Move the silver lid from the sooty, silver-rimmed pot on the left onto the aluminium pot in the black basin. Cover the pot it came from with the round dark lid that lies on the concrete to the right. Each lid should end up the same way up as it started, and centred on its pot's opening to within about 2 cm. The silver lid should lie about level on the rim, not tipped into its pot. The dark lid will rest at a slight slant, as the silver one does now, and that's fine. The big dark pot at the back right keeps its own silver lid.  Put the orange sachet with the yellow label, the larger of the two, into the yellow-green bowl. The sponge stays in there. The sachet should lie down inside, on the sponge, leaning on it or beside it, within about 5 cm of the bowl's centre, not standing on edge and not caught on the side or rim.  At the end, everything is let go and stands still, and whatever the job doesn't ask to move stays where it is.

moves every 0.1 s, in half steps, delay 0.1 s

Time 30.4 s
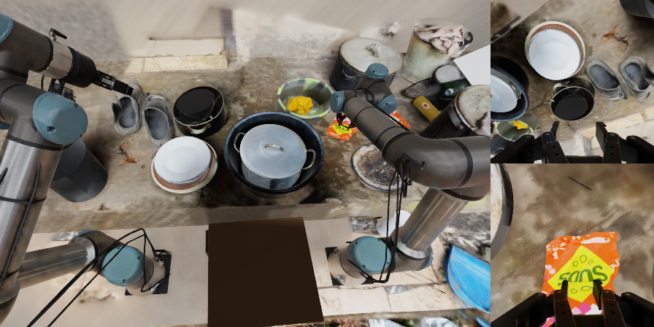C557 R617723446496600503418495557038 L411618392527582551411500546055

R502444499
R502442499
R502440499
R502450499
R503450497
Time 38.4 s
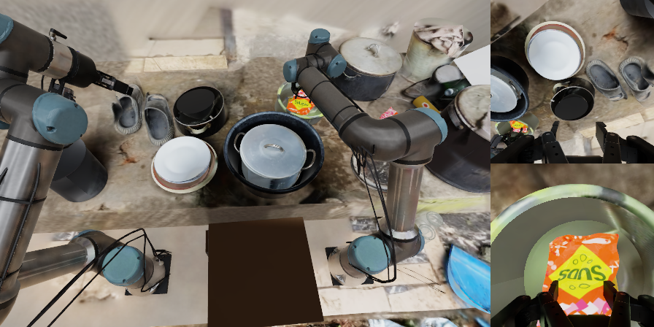C557 R569708476500600500410500543066 L411618392527582551411500546055

hold
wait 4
R502486499
R503474497
R502462495
R502452495502498499500
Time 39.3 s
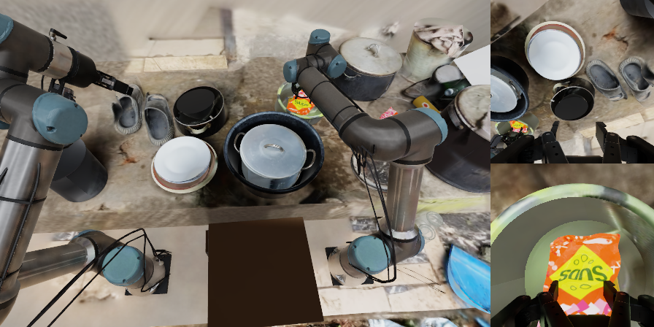C557 R569708475500600500410500543066 L411618392527582551411500546055

R504448494
R504446494
R502458495
R501458493504500498500
R501456493
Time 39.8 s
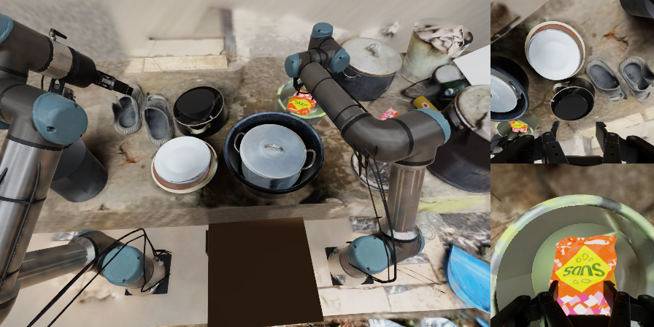C557 R570701474501600500409501542066 L411618392527582551411500546055

R500454491
R500450491
R500448491
R502448490504498498500
R500458491
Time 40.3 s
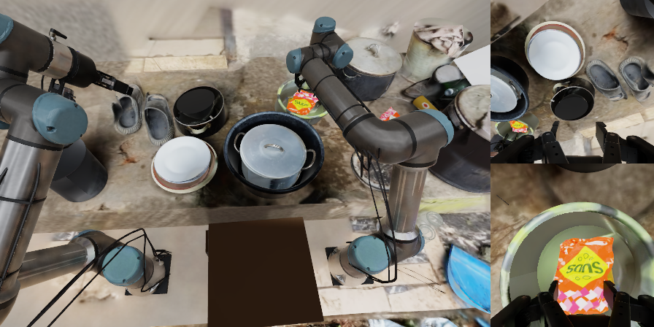C557 R570695473501600501409501542066 L411618392527582551411500546055

R499468494
R498480496
R497488499
R497492499
R497494499
